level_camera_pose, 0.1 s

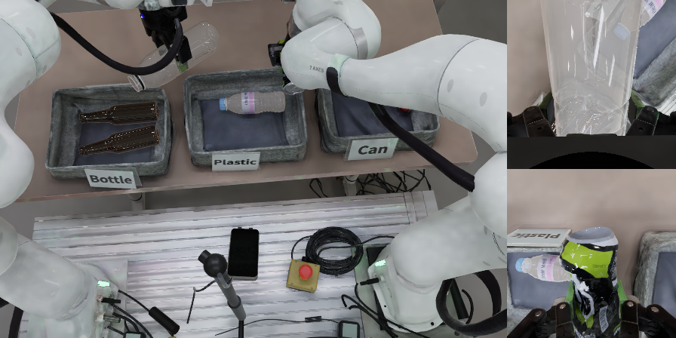R 87 884 642, -13 98 17, 99 11 13, 45. L -189 856 639, 7 98 -17, 66 -17 -73, 76. Camera 1033, 0 92 39, 100 0 0
R522721410487598517599511513045 L453714410507598483566483427076

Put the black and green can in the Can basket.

R537721407490598516598507517004 L465714401507598479552479417036
